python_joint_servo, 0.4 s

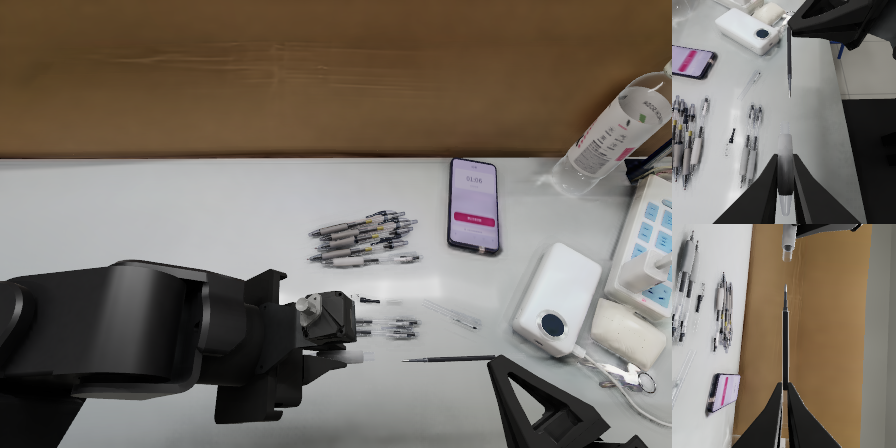R joints -22 36 64 -105 56 -3 31, 424 -64 139, 88 47 -3, 0 7 100, 4. L joints 42 -29 -40 75 58 -66 -55, 443 87 139, -1 -75 -66, -100 2 0, 11. Camera 384 106 485, 48 -7 -87, -5 -100 5
right.servo_j([-0.390, 0.632, 1.110, -1.831, 0.986, -0.055, 0.539])
right.gripper.move(0.004)
left.servo_j([0.725, -0.511, -0.691, 1.309, 1.008, -1.156, -0.963])
left.gripper.move(0.011)

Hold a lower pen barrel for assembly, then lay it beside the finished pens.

right.servo_j([-0.408, 0.585, 1.120, -1.820, 1.004, -0.019, 0.565])
right.gripper.move(0.000)
left.gripper.move(0.005)
